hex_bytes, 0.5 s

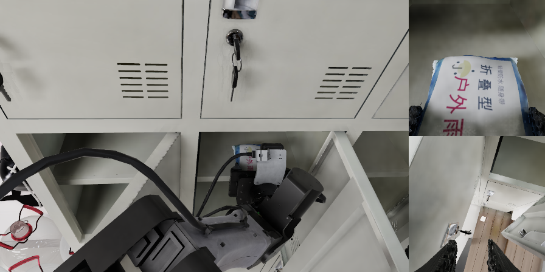R 326 379 154, -18 84 51, 95 1 33, 27. L 148 510 388, 0 36 93, 100 -1 1, 84. Camera 767, 5 73 69, 100 -7 0

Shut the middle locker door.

7FD8048017F87FA804B49856861A3A86580F7D62B2
